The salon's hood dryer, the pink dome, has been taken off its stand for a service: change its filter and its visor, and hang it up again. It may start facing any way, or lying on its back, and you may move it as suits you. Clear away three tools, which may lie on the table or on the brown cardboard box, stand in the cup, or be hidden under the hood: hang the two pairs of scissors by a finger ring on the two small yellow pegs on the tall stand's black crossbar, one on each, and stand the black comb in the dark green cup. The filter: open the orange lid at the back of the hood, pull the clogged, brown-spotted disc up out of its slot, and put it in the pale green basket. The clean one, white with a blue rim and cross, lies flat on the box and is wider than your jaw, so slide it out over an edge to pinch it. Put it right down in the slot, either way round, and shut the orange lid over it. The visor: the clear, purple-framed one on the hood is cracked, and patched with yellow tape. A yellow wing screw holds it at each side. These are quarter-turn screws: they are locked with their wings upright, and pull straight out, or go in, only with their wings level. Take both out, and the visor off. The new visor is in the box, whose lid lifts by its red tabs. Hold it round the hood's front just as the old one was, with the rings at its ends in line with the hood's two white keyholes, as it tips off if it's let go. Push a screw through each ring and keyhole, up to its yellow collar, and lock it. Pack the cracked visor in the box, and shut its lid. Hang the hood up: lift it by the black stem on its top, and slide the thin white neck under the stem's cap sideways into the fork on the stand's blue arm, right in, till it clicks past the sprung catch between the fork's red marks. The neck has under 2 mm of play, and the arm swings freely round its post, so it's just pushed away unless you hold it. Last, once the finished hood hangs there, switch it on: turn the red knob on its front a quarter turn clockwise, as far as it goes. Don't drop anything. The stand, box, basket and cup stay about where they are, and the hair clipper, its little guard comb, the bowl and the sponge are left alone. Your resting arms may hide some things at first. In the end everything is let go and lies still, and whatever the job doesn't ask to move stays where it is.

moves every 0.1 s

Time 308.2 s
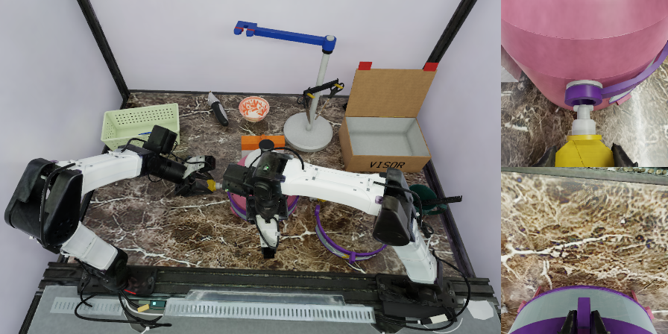C557 R509693331503600503400503497010 L470693360578563500502498400041

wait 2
L503500500
L506499500
L507499500
L505500500
L502500502
hold
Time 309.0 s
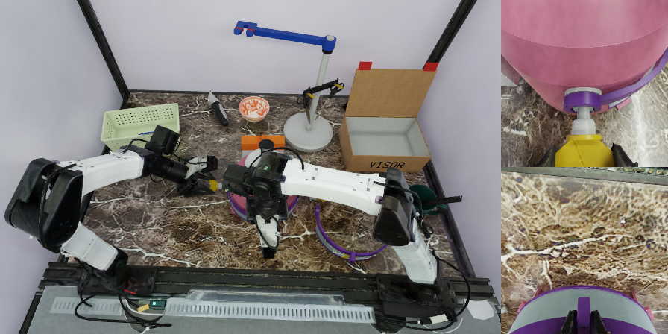C557 R509693331503600503400503497010 L471693360578563500502498400041

hold
hold
L503500501
L506500502
L509499502
L510499503
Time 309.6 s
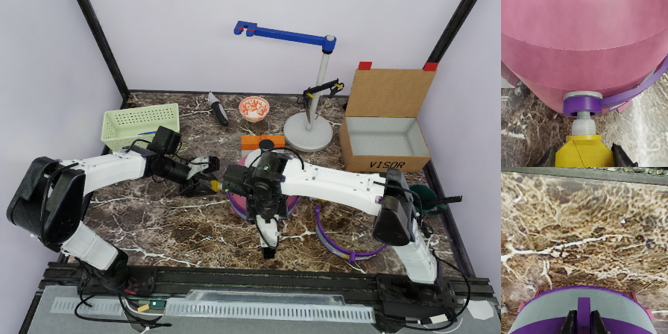C557 R509693331503600503400503497010 L472694360578563500502498400041

L508498503
L505497502
L504497502
L504497502
L504497502
L504497502
L504497502
L504497502
L501498502
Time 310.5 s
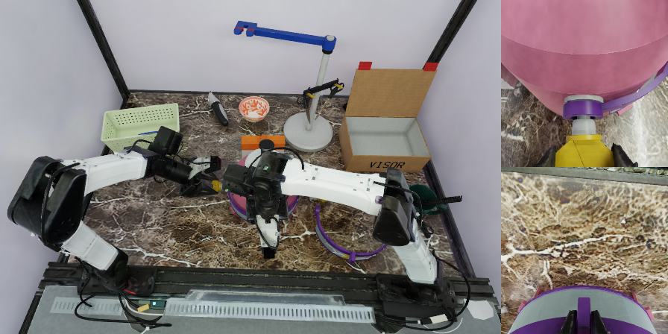C557 R509693331503600503400503497010 L473694360578563500503497400041

L498498502
L498498502
L495499501
L493499501
L493499500
L494499499
L495499499
L495499499
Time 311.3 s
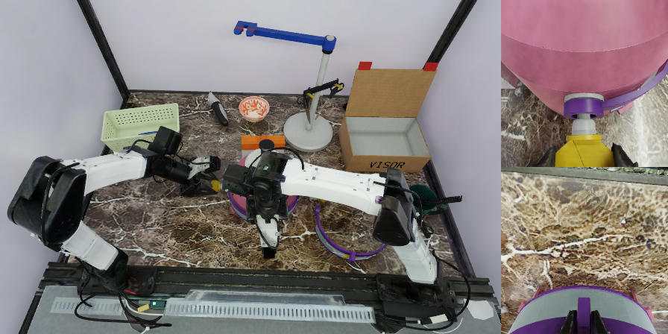C557 R509693331503600503400503497010 L473694360578563500502498400041

L496499499
L496498499
L498498499
L499498499
L500498499
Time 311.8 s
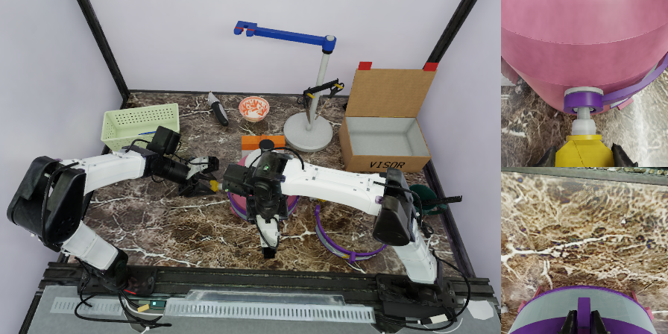C557 R509693331503600503400503497010 L472694360578563500501498400041

L500498499
L500498499
L500498499
L501498499
L501498499
L501498499
L501498499
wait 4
L502499501
L504499502
L504499502
L503499502
L502499503
L502499503
L502499503
L502499503
L502499503
L502499503
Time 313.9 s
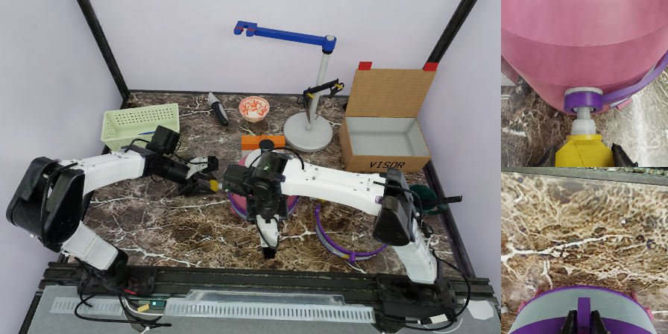C557 R509693331503600503400503497010 L472694360578563500502498400041

L502499502
L501500502
hold
hold
hold
hold
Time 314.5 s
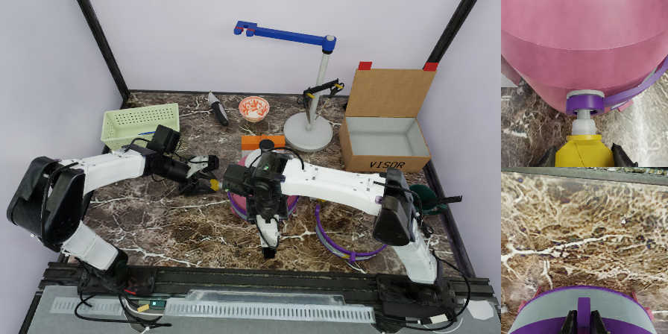C557 R509693331503600503400503497010 L472694361578563500502498400041

hold
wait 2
L503501500
L506501500
L509501501
L507502500
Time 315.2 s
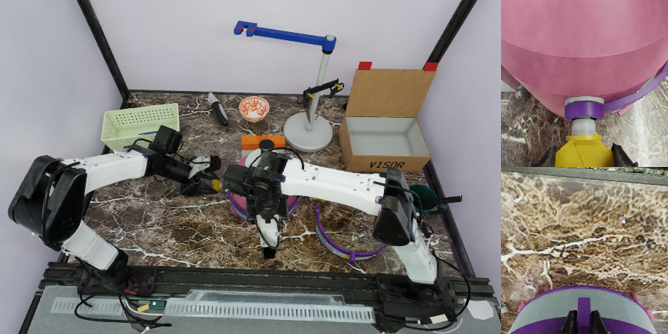C557 R509693331503600503400503497010 L474694360578562499501498400041

L504502501
L501502502
L501502502
L499502501
L499502501
L499502501
L499502501
L499502501
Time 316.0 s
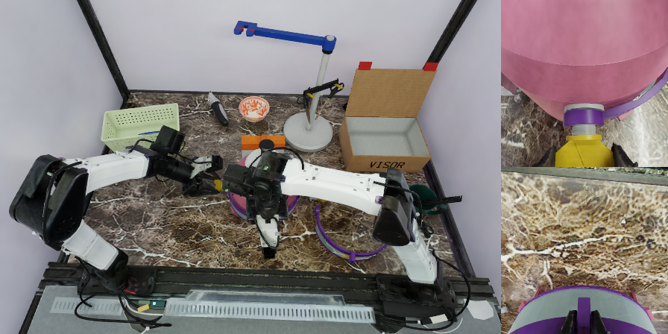C557 R509693331503600503400503497010 L475694360579562499501497400041

L498502501
L498502501
L498502501
L498502501
L498502501
L498502501
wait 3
L502502500
L505502501
L505502501
L503502502
L501502502
L501502501
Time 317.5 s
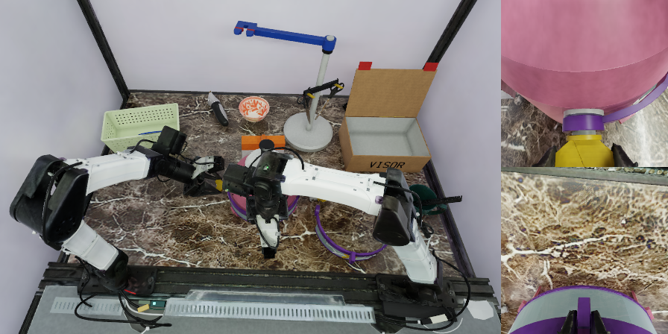C557 R509693331503600503400503497010 L476694360578562500501499400041

L501502501
L501502501
L500502501
L500502501
hold
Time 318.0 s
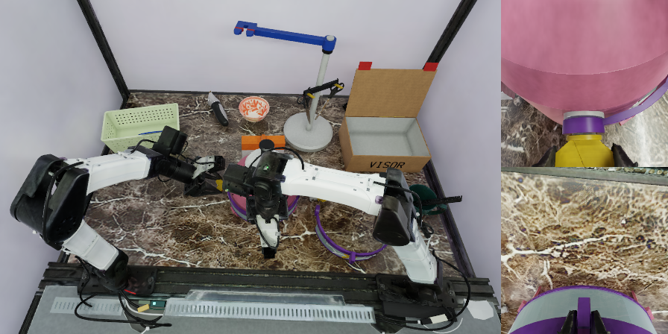C557 R509693331503600502400503497010 L476694360578562500501498400041

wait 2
L500501500496500501490
L500501500492500500490
L500501499485501500490
L499502496479501500490
L498501494474501499490
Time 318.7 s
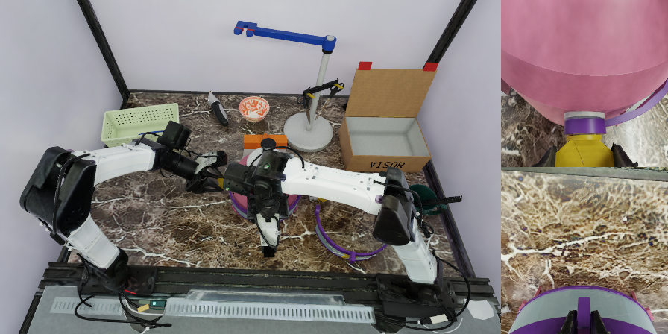C557 R510693332504600503400504499010 L477693362578562492500487401041

R498500498 L497501492472500499490
R498500497 L496501491471500499490
R498500497 L496500490471500499490
R498500498 L496500490470500499490
R498500498 L496499490470500499490
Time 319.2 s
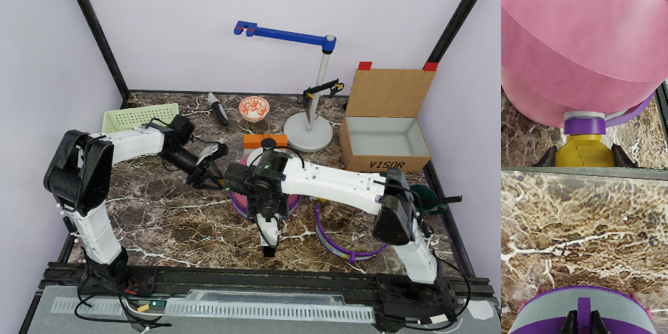C557 R510693332504600503400504499010 L477693362578556473501455410041

R498500498 L496499490471500499490
R498500498 L496499490471500499490
R498500498 L496498490471500498490
R499500498 L496498490471501498490
R498500498 L496497490472501498490
